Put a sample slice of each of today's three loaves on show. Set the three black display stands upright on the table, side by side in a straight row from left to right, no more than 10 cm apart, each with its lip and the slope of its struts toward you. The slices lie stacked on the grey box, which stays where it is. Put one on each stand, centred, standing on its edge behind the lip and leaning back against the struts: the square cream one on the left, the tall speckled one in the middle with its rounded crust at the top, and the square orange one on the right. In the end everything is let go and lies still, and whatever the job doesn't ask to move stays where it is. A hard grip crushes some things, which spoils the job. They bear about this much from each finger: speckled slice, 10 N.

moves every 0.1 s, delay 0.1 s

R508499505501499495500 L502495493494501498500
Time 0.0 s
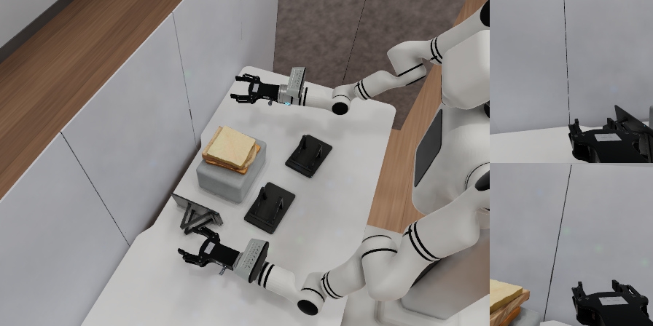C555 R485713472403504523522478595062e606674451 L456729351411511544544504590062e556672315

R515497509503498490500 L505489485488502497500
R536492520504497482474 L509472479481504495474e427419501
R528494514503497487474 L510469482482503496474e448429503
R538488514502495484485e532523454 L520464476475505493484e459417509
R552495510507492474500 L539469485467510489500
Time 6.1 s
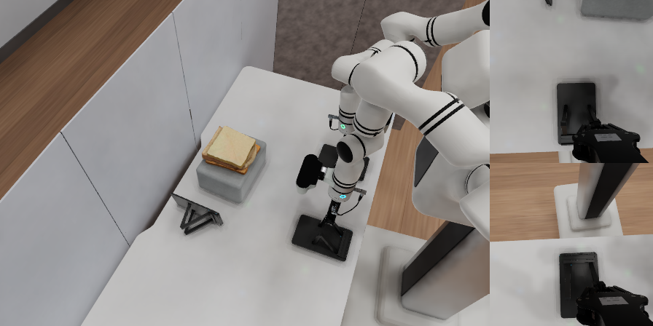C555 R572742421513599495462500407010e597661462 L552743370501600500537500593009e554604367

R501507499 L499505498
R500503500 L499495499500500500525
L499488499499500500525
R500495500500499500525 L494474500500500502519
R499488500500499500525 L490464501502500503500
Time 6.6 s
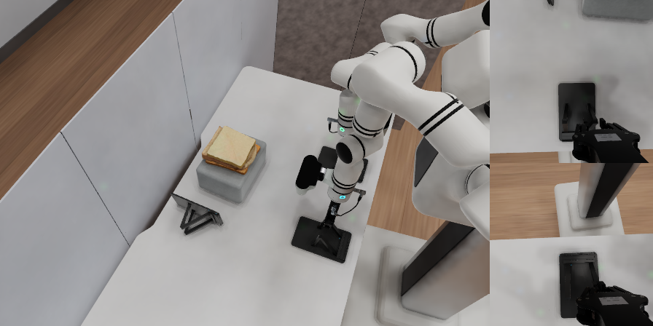C555 R572743421514599495463500407014e596661462 L551738369500600500537500593033e553601365

R493472501499497502519 L469467501505500506500e495469480
R490459502498494503500 L450475501508500510500e489478478
R482450501496484506500 L438484500509500512500
R475445499494475509500e483462515 L435489500509500512500
R469443497493472512500e484458514 L432493500510499512500
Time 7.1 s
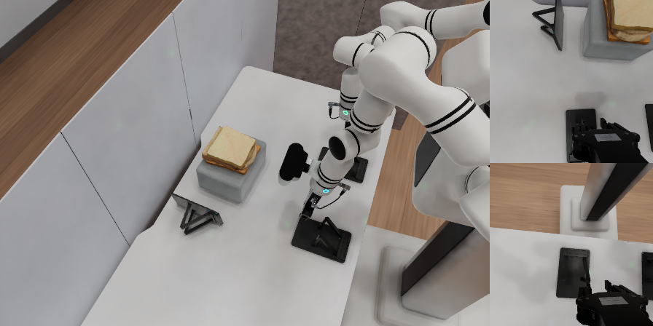C555 R568724420510599491480493402033e592653465 L530726370485598512538495592033e550592357

R465442498493471513500 L432495501510499512500e481510484
R465443495494471514500 L433497500509499512500e482515486
R464444495495471514500 L434498501508502513500
R464445494496471515500 L433501500510499512500
R462446493496473516500 L433503501510499512500
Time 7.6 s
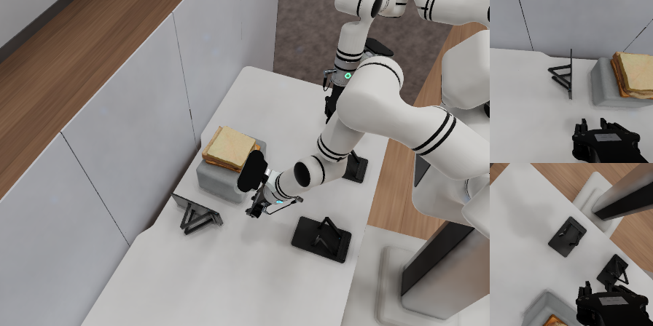C555 R551695416495598479540483410033e585635469 L494724372464589529540487591033e539598347

R463453490497474515500 L438507502509499511500
R463459488498475514500 L443511505508500511500
R474476490499484510500 L465512504505500507500
R485490493499493505500 L484510502503500503500
R494498497500497502500 L495505502
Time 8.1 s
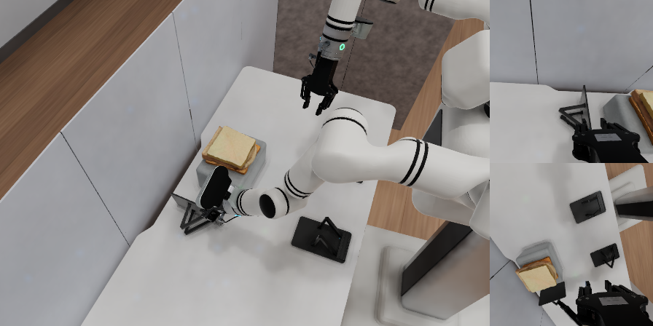C555 R535676412483594470575493435033e581624466 L467726374449576540542482589033e531613338

R497500498 L499503500
hold
hold
hold
R495503493 L499505502
R492505486 L496509504
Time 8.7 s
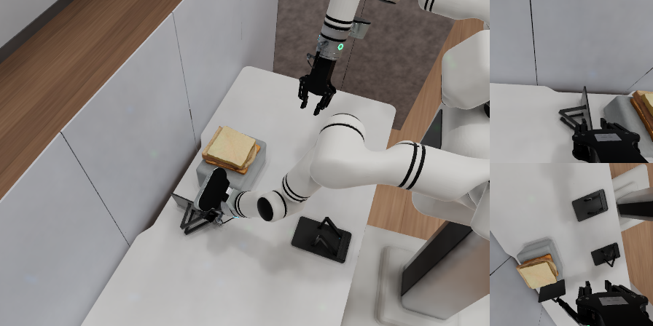C555 R534675411483594470576494436033e580624465 L466727375448575541542481589033e530616337

R488513475 L491517508500500500494
R485519468501499500500 L488524511500499500494
R491515477 L490522509
R496508489 L493518506
R498504498 L495510502
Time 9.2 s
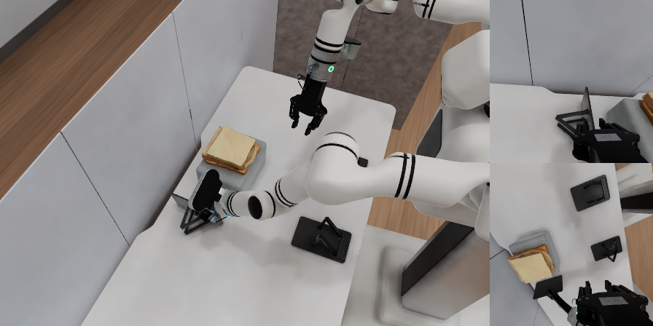C555 R528681400482594470577494436033e575626458 L461735380448575541541480589028e530626337

R500502499 L499506500
L500503499499500500472
L501501500500500500472
L500493499500501500485
L500485499
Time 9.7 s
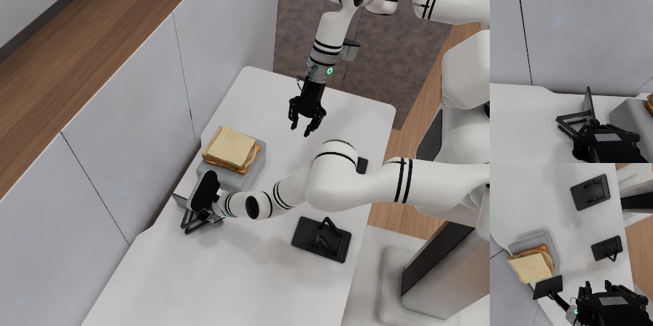C555 R528682400483594470577494436033e575626457 L461737380448575541542481589004e530628336

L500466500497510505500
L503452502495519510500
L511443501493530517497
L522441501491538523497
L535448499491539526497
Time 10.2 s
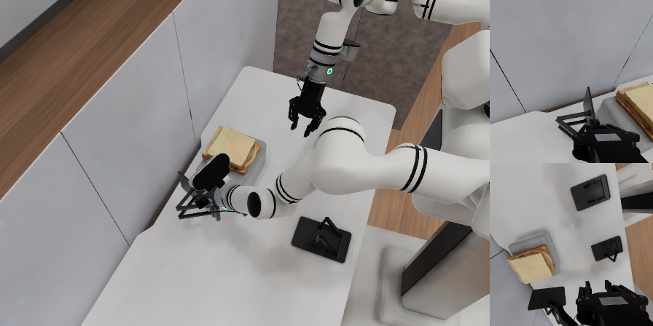C555 R528682400483594471577494436033e575626457 L465717380451570552573500568002e530612334

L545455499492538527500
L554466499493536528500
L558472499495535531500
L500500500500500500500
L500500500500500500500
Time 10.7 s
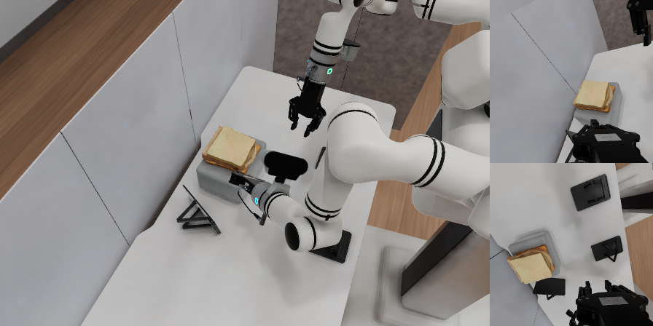C555 R528682400483594471577494436033e575626457 L488700381460558571588545513000e531601330

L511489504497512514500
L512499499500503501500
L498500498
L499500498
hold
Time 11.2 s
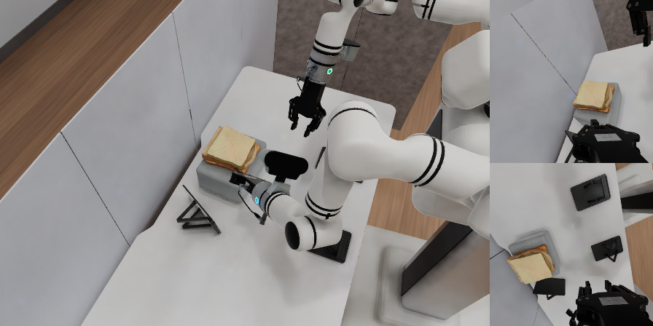C555 R528682400483594471577494436033e575626457 L489699382460556573586550508000e531602331

L495505493501496496500
L491509488502492491500
L480525481504484482525
L471539478506477474525
L467550480506474473518
L466552487506474474500
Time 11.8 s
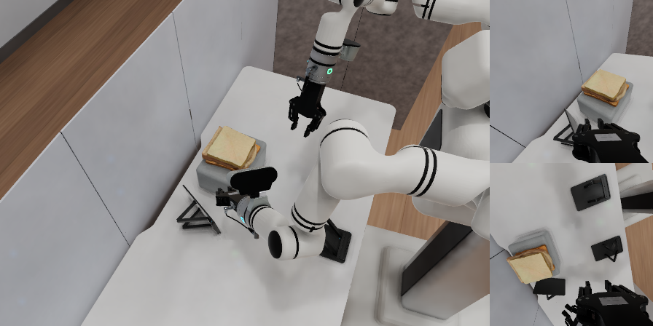C555 R528682400483594471577494436033e575626457 L479710374459563566590519538022e529608328

L472546495505477478500
L477539499503481482500
L488523502502490490500
L496509500
L500503500
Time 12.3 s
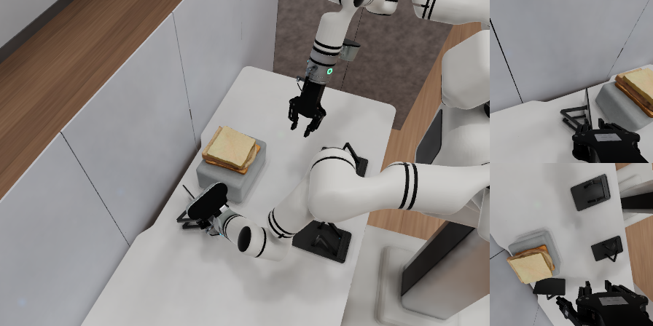C555 R528682400483594471577494436033e575626457 L467728372459571558574488566023e528623328

hold
L501502501
hold
hold
hold
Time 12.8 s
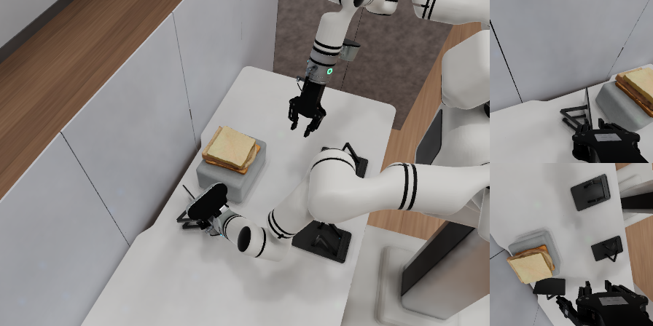C555 R528682400483594471577494436033e575626457 L467728372460571558574488566023e528624328

hold
L498504503
L496507506
L494515513500500499500
L491521518
L493520515
L494517510
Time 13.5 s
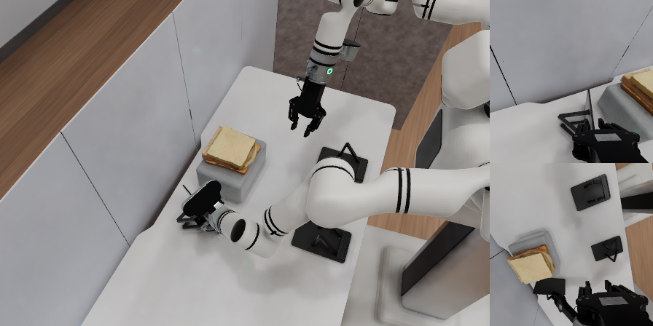C555 R528682400483594471577494436033e575626457 L463734378460571558573486567023e530633330

L496510505
L500505501
L500501499500500500476
L500500499500500500476
L500497500500500500488
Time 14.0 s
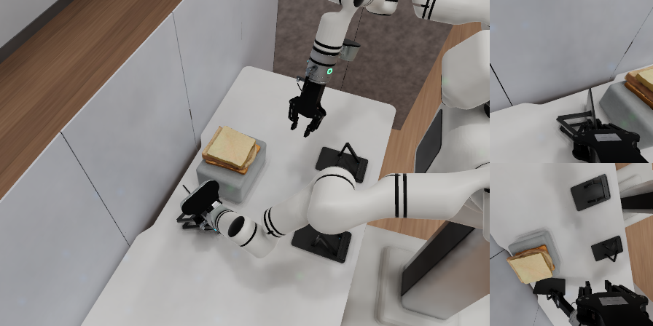C555 R528682400483594471577494436033e575626457 L462738380460571558573487567008e531638330

L500494500
L498484501
L498476501
L497480503
L498488502
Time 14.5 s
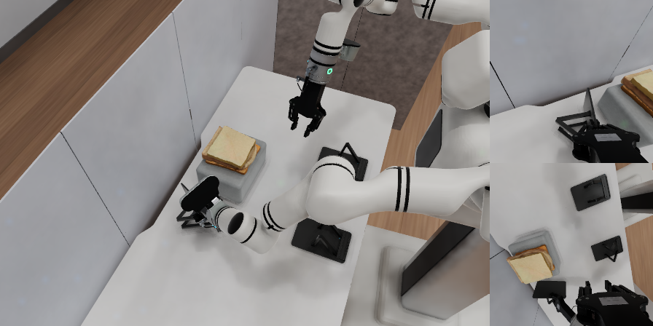C555 R528682400483594471577494436033e575626457 L462733379460571558573487567004e530632331

L500495501
L499497501
L499498502
L499498501
L499498501
L500498501
L499498501
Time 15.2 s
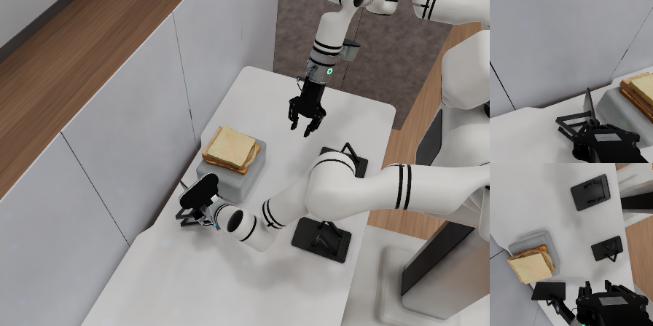C555 R528682400483594471577494436033e575626457 L462731380460571558573487567004e530630332

hold
hold
hold
hold
L502495499499503502497
L503490498499505504497
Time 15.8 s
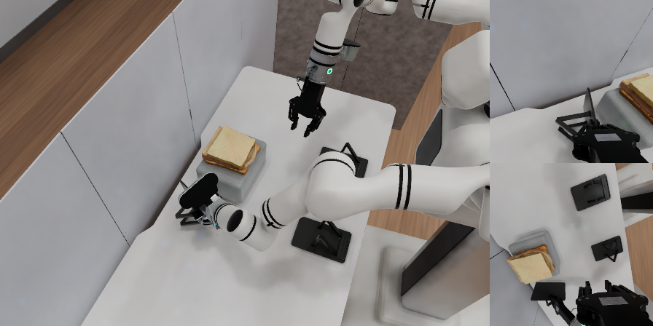C555 R528682400483594471577494436033e575626457 L462730380460571558574488566004e529629331

L508474495498514510497
L515460493496523516497
L523453493497525519497
L531454494497526521497
L539461495497525522497
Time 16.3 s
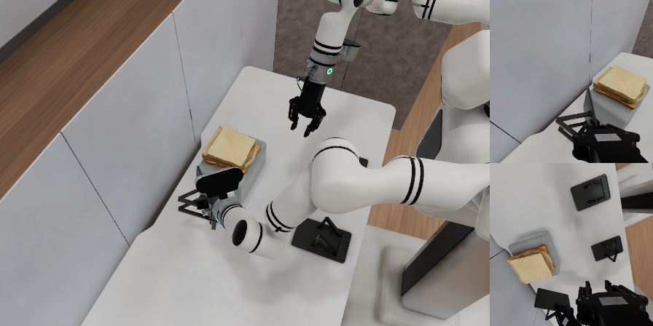C555 R528682400483594471577494436033e575626457 L471714377465565567593515534004e528616327

L543465497498525523497
L548472499499524523497
L550476500499524524497
L553482501499523524497
L553486502500522525497
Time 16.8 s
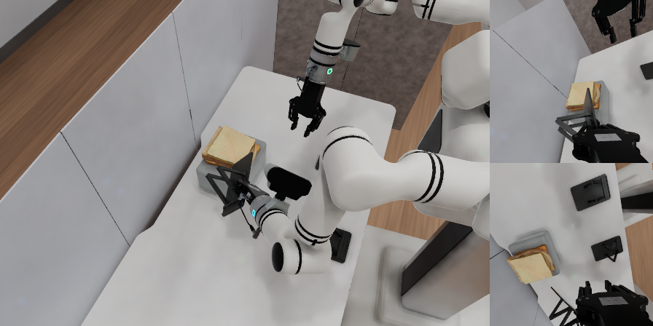C555 R528682400483594471577494436033e575626457 L496698376473554580579560487004e529604321

L555492503500521526497
L556496503501520526497
L557503506502519526497
L556508508502519526497
L548516510502516523497
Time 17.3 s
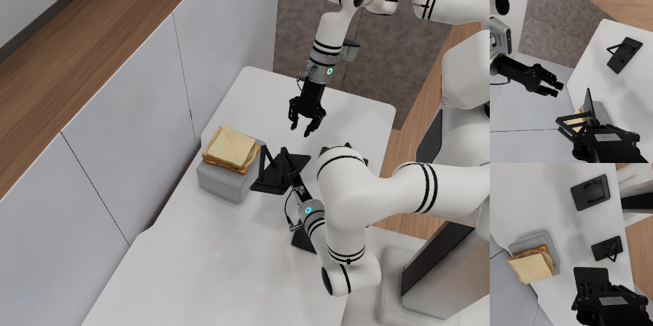C555 R528682400483594471577494436033e575626457 L524696379481541589524590463004e528611318

L539521511503514522497
L522516507502508513497
L509509503501503503497
L502502502
L502501501
